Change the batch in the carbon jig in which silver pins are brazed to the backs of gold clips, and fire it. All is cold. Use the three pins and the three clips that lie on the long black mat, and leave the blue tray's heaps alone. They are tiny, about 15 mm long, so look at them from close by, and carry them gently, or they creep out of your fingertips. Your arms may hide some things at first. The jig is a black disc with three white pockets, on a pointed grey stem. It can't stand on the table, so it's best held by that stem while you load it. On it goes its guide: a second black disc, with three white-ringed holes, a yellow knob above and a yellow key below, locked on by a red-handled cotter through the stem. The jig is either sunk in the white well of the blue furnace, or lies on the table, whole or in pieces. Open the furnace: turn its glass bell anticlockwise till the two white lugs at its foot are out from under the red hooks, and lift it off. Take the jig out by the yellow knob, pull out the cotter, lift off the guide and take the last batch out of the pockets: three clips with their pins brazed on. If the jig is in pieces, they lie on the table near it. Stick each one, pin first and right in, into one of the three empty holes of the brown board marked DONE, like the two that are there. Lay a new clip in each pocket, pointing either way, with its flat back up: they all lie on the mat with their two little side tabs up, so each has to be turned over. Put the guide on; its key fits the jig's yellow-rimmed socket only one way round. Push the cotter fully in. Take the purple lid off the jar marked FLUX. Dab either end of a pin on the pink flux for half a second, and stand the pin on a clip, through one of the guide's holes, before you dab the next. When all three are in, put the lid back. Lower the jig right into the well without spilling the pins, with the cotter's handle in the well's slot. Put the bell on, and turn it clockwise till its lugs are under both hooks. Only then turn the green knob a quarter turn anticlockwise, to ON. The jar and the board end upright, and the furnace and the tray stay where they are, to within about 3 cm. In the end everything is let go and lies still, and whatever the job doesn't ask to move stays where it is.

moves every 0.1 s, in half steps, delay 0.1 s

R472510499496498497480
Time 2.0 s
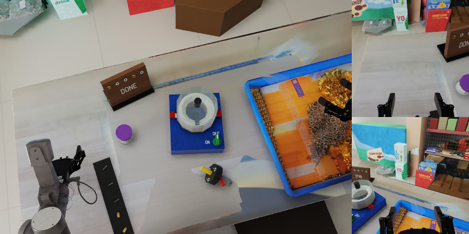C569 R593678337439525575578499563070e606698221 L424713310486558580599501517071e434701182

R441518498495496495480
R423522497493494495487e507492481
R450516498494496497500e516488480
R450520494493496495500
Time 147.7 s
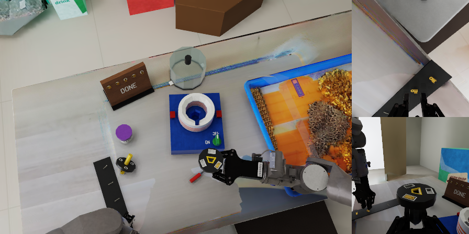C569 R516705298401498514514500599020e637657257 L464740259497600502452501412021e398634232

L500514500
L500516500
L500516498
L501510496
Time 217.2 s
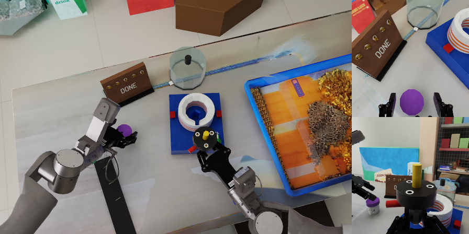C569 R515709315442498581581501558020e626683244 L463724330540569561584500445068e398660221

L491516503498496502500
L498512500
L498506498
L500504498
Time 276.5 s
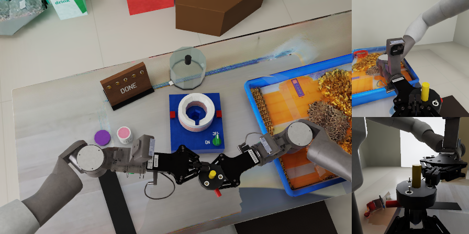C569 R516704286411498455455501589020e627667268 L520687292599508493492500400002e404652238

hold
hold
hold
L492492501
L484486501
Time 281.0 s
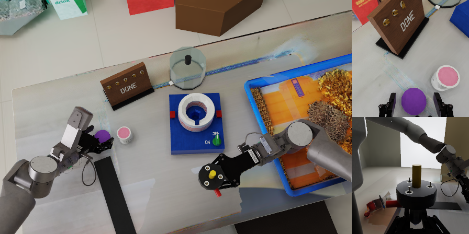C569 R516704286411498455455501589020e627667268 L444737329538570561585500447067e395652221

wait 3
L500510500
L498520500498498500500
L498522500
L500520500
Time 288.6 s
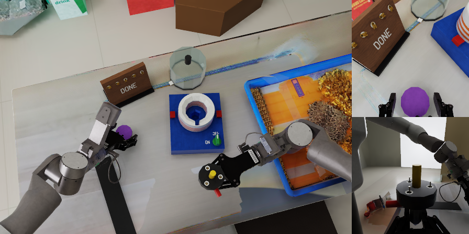C569 R516704286410498456456501590020e628666267 L462733330537571560585499448068e398655226

R493500529500518500490 L513438496502508500466
R494500525500516500490 L524432490504516499466
R495500519500512500490 L526438490504518499477
R494500521500514500490 L531444487502522500494
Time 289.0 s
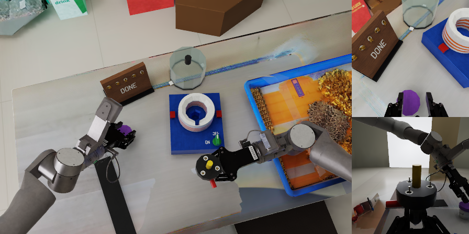C569 R515704292406498467467501594020e629666267 L465722329542570558581499442038e396650225

R492498525500516500490 L542444481502526500500
R495498517500512500490 L535456486504522499500e498490498
R495500517502512500490 L535458484504524499500e498492500
R494500523502514500490 L542456479502526498500
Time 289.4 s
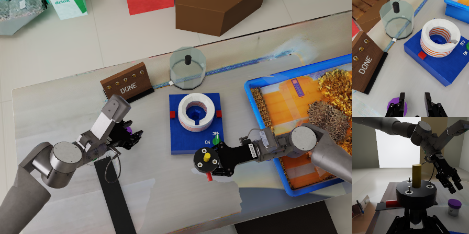C569 R513704297403498477477501597020e629665266 L473712325552569551570499429035e396647225

R495498519500512500490 L535458484502522498500
R495498519500512500490 L537458484502522498500
R492500523500514500490 L542454481502526498500
R493500519500512502490 L537458484504522501500
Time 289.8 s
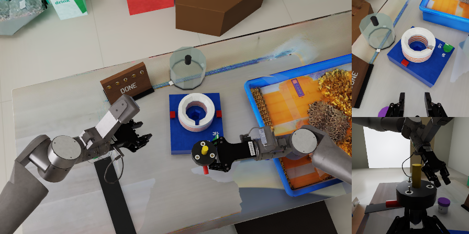C569 R512704302401498487487500599020e630665265 L481704320561568541557499418035e396644226

R495500519500512502490 L537458486504522501500
R492500523500514500490 L546452479502528498500
R493498519500512500490 L539456482502524498500
R495498507 L537454486504522499500
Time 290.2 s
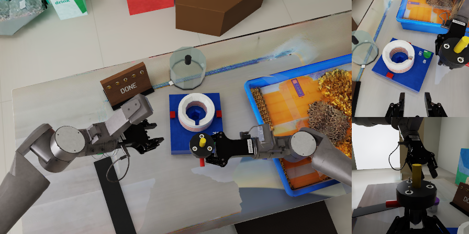C569 R511704307400498496496500600020e630665265 L489696316568567530541499409035e397640230

L544452481502524498500
L543452483502524498500
L541456485502524498500e514494525
L539460484502522498500e516496525
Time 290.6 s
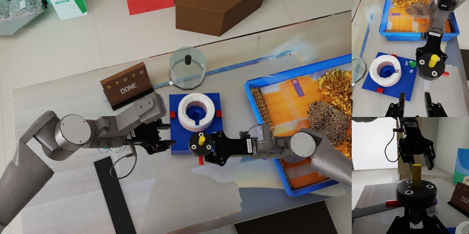C569 R511704308400498498498500600020e630665265 L498687312573566518525499403035e400637234

L537464486502518498500
L526474490502514500500
L525486496502512500500
L525496498502512498500
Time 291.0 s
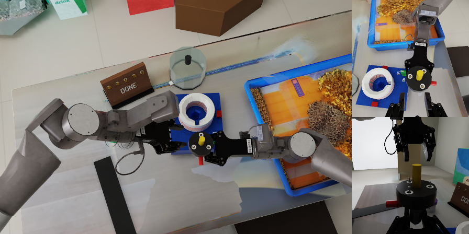C569 R511704307400498498498500600020e630665264 L505681309575565509513499401035e402635239

L523500496502512498500
L517502497500508500500
L515504496500506500500
L512504498500506500500
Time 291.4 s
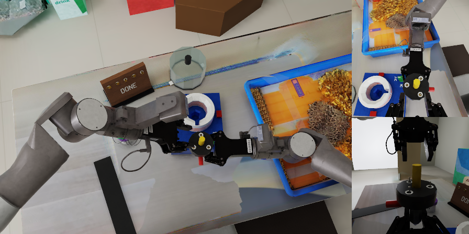C569 R511704307400498498498500600020e630665264 L509680308576564505506500400035e405635242

L511504498500506500500
L511502498500506500500
L511502498
L508502499502504500500
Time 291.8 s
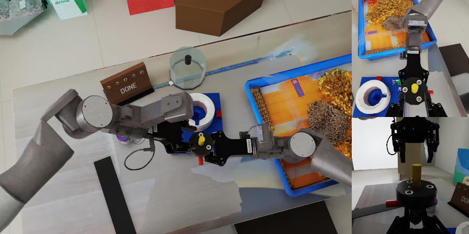C569 R511704307400498498498500600020e630665264 L511680307577564501502500400035e406635244

L504502501
hold
hold
hold
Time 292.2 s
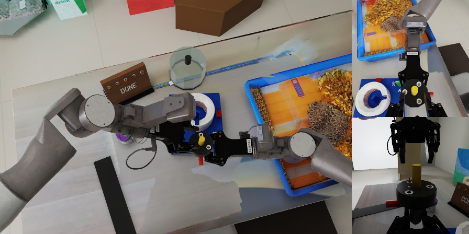C569 R511704307400498498498500600020e630665264 L512681307577564501501501400035e407635245

L508510499500502500500
L516514499
L518516499500504500500
L514514500
L508508499
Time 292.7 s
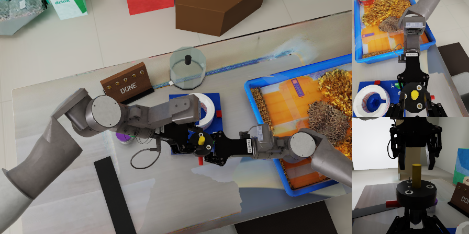C569 R511704307400498498498500600020e630665264 L515682307577564500499501400035e408636246

L508508499
L510510500
L512512500
L510510500
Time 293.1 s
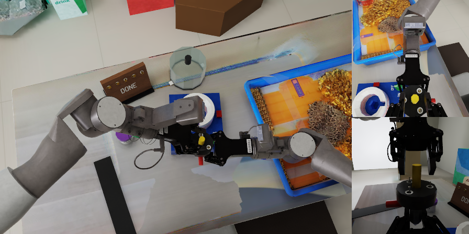C569 R511704307400498498498500600020e630665264 L517684307577564499498501400035e410637247

L504506501500502500466
L500504500500502500466
L500502500500500500479
L500502500500500500489
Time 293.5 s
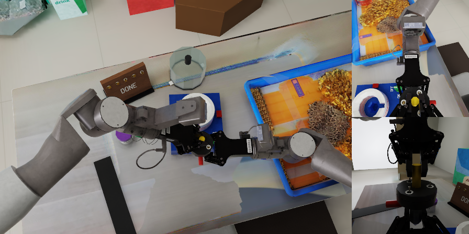C569 R511704308400498498498500600020e630665264 L518685307577564498497501400013e410637248

L500502500500500500489
L500502500500500500489
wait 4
R500500500500500500531
R500500500500500500531
R500500500500500500526
R502500500500500500508
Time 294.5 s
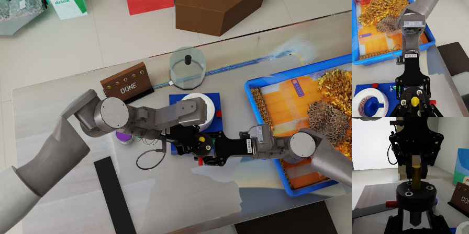C569 R511704307400498498498500600045e630665264 L518686307577564498497501400013e410637248

R516500501
R530500501
R540504503
R542506503
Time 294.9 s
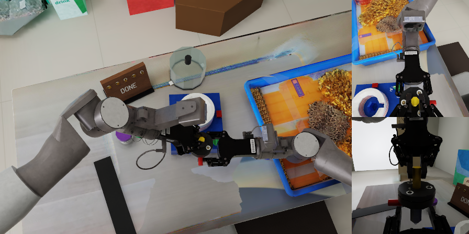C569 R514703307400497497497500600049e631663264 L518686307577564498497501400013e410637248

R557506510 L501502518
R571504514499502496500 L500504535500498500490
R578504519499504494500 L499506542
R549504512 L500506524
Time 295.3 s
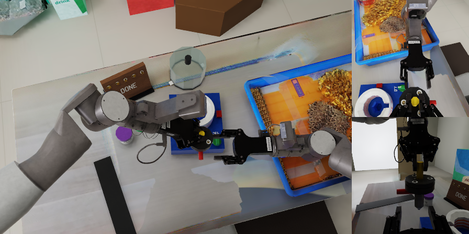C569 R525703309400498498498501600049e634658262 L518685312577564499498501400013e412637250

R526508537500504490500 L500506524
R516508560500504486500 L501508533498498500490
R519502578503506484500 L499508542
R512500551502504490500 L498508524
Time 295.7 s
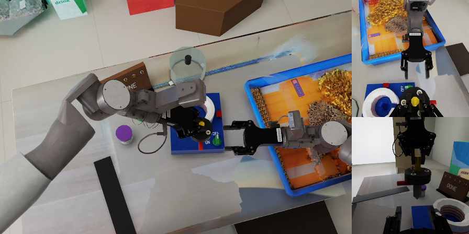C569 R531705317400506500500501600049e635656262 L518686318577564500499501400013e416637253

R505500552502506490500 L500506524
R501506563498506486500 L501508533
R501502579501506484500e481526515 L499508540502498500490
R499498555502504490500e486522510 L497508528
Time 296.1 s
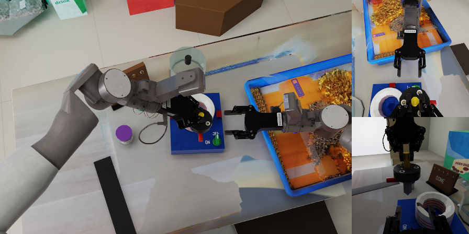C569 R532706328401515504504502600049e633657265 L518687324577564500499501400013e420638256

R497498554501506492500 L498508526
R496510562498506486500 L501508533
R493502578500508486500 L499508540
R495496554501504492500 L500506526498498502490
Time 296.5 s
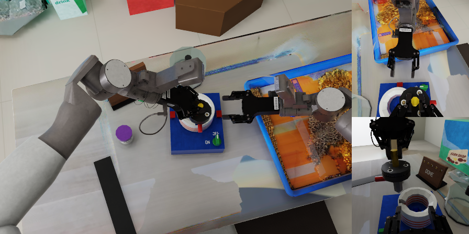C569 R531708340403524507508502600049e630661268 L518688331577564501500501400013e424638259

R491498553500504490500 L498508526
R489506565499506484500 L499510530
R483500574501508484500 L500510538500498500490
R489498551500504490500 L500508524
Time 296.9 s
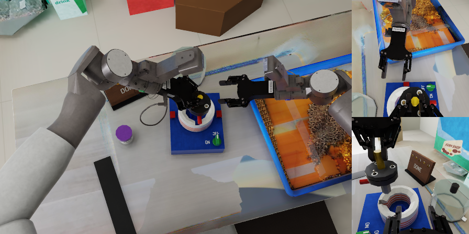C569 R530709352406534511512501599049e624664274 L518689337577564501501501400013e430639262

R485500550500504490500 L499514516
R481510562498506486500 L499522516
R474504571499508484500 L499528518500498500490
R483500550498504489500 L498520510
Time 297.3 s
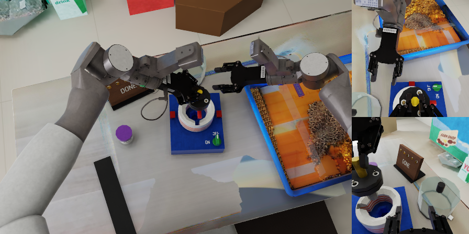C569 R527710363411543514516501599049e617665281 L518692341577564502502501400013e434640264

R479500549498504489500e454508531 L497524504
R477512561499506484500e441506539 L500530502
R467502563498506488500 L500536500
R476498547499506492500 L500526498
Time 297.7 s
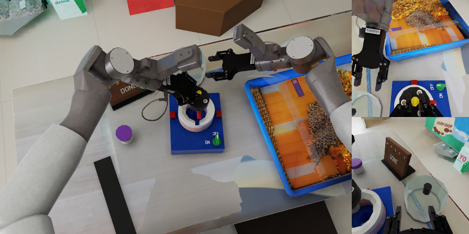C569 R522712374416552516519501598049e607666288 L518696342577564503502501400013e436643265

R477508531499504494500 L498522500
R476518522 L498520500
R475518516 L498520500
R480514513501500496500 L500518500
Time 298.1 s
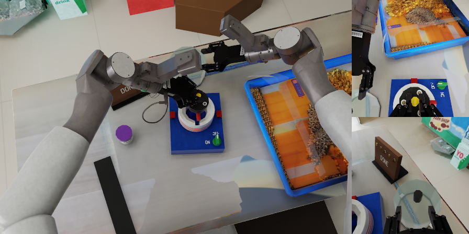C569 R517714380418554518521501598049e598665293 L518700343577564502502501400013e437645265

R484512511 L500514500
R486508510 L500512498e502494502
R490508509 L498510500e502492502
R493508507498502498500 L496510499
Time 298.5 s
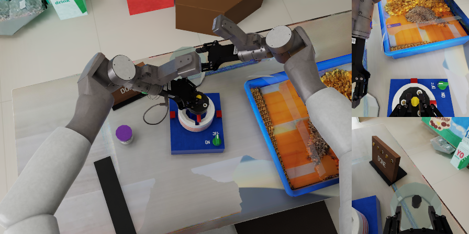C569 R514716382419555518521500598049e593665295 L518703342577563502502501400013e438645265

R495506505 L498506500
R495506507 L500506500
R495508507 L500506500
R495506503 L500506498
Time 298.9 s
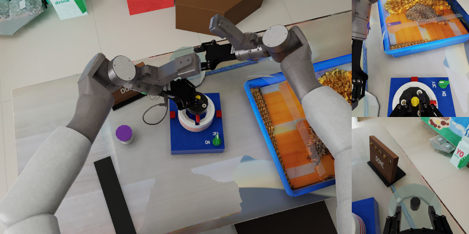C569 R512717383419556518522501598049e591665296 L518704343577564503502501400013e438645265

L500504498
hold
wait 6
L500504500500502500490
L500508502498504500490
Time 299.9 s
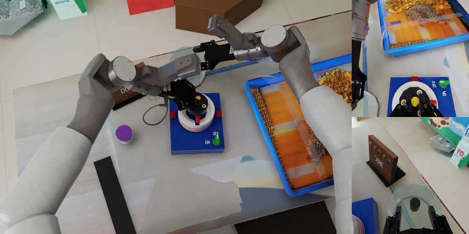C569 R512718384419556518522501598049e590665296 L518704343577564502502501400013e438645265

L500516502
L499522504
L498520500
L498516500
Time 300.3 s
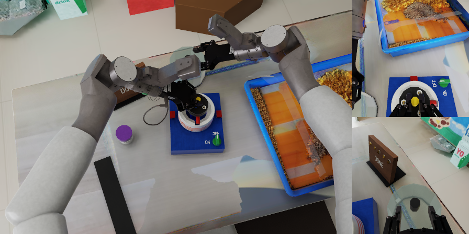C569 R512718384419556518522501598049e590665296 L518707343577563500500500400013e441647266

L498512500
L498512500
L498518500
L498524500
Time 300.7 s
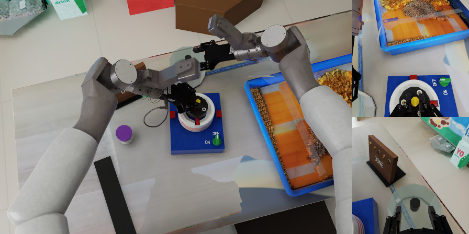C569 R512718384419556518522501598049e590665296 L518710342577563500500500400013e442648266

L498520500
L500516500
L500514502
L498516502
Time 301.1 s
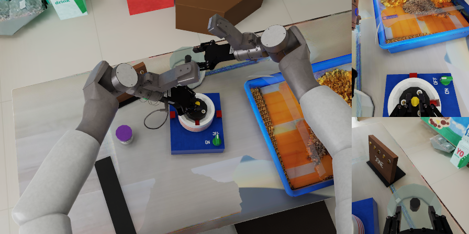C569 R512718384419556518522501598049e590665296 L518713342577563500500500400013e443650266

L498514502
L498514500
L500514500
L498512500
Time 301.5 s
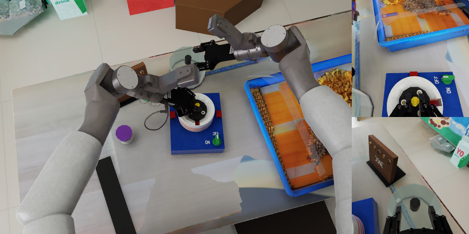C569 R512718384419556518522501598049e590665296 L518716342577563501501500400013e444651266

L498506500
hold
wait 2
L498500500500500502523
L500500500500500502523
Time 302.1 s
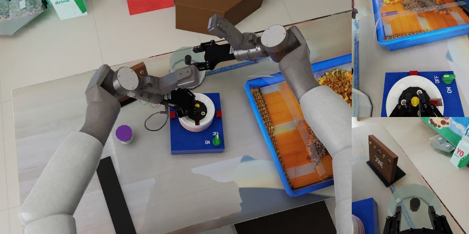C569 R512718384419556518522501598049e590665296 L518717342577564500501500400014e444652266

L500500500500500500518
hold
hold
hold
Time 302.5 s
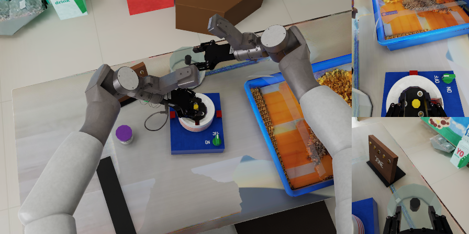C569 R512718384419556518522501598049e590665296 L518717342577564500501500400033e444652265

hold
L488480500
L474460500
L451456504
L437466503
L447480503
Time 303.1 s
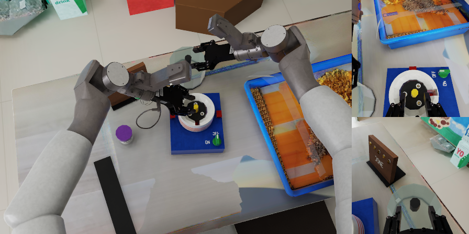C569 R512718384419556518522501598049e590665296 L511712342577564500500500400033e439649265

L447482501
L443484499
L439486502
L463490504
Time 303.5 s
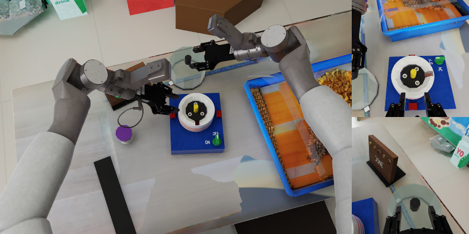C569 R512718384419556518522501598049e590665296 L500709342577564500500500400033e434647263

L471490503
L471490501
L467492505
L473492504
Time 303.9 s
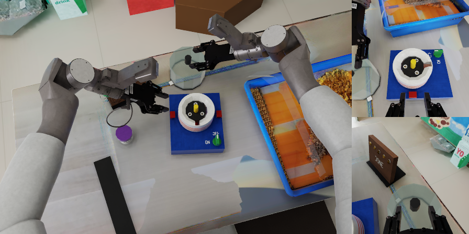C569 R512718384419556518522501598049e590665296 L494708342577564500500500400033e431647262

L479492503
L483494503
L486494502e496486501
L486494502e496484501
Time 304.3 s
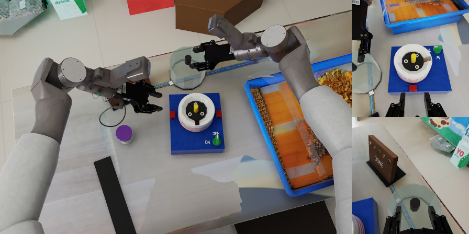C569 R512718384419556518522501598049e590665296 L490707342577563500500500400033e430646262

L478500500
L484498501
L491498503
L498498502
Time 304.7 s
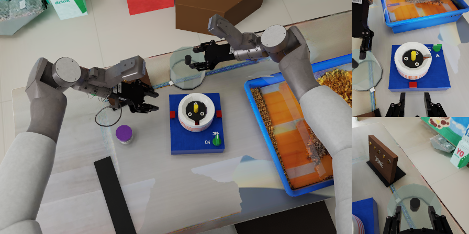C569 R512718384419556518522501598049e590665296 L487706342577564500500500400033e430645262

hold
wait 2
R491508503
R485514506
R481514505
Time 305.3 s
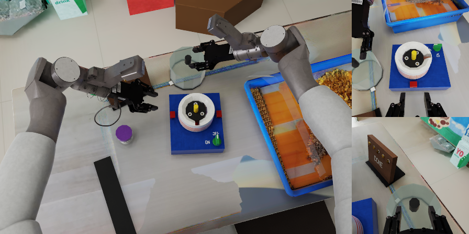C569 R511719384419556518522501597049e589665296 L487706342577564500501500400033e430645262

R483510503
R489506502
R492506501
R492506501
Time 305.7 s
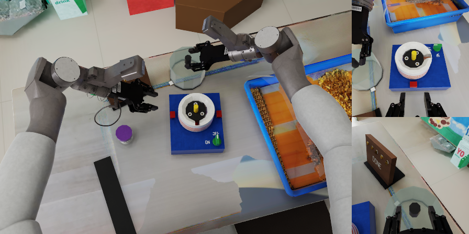C569 R509721385419556518522501597049e585665297 L487706342577564500500500400033e430644262

R490506500
R489506502
R489506502
R494504501
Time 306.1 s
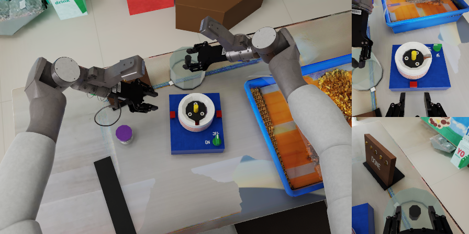C569 R507722385419556518522501597049e582665298 L487706342577564500500500400033e430644262

R496502499500500500460
R498500500500500500460
R500500500500500500463
R500500500500500498482
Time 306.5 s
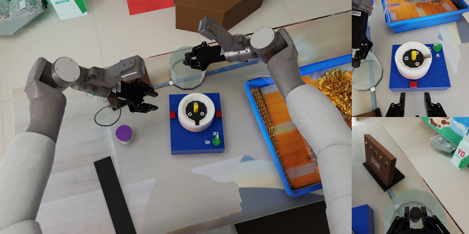C569 R506722385419556518522501598020e581665298 L487706342577564500501500400033e430644262

R500500500500500500481
R500502498500500500481
hold
hold
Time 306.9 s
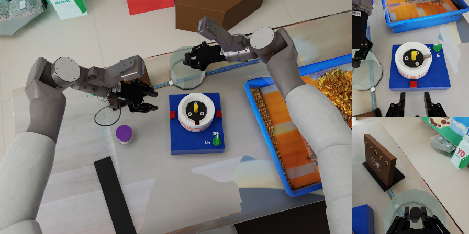C569 R506722385420557518522500598020e582665298 L487706342577564500501500400033e430644262

hold
hold
R502486500
R502470500
R500436500
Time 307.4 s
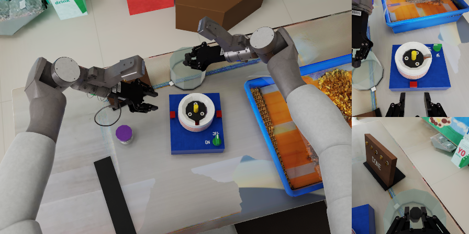C569 R506721385420557518522501598020e583665298 L487706342577564500501500400033e430644262

R498404502
R497388491
R500390478
R502400466
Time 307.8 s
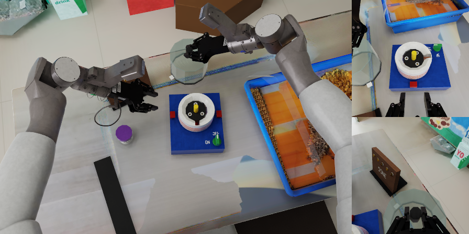C569 R507708384420558518523502597020e590662297 L487706342577564500501500400033e430644262

R504402462
R505414446
R507426434e554508471
R508456426e550518466
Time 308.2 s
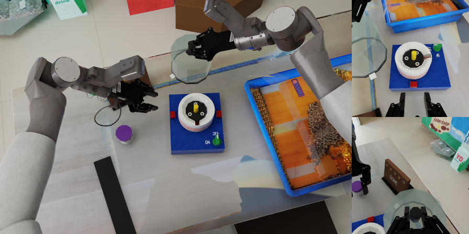C569 R508689373420558518523501597020e603660293 L487706342577564500501500400033e430644262

R508476426
R508490439
R508492439
R509492433
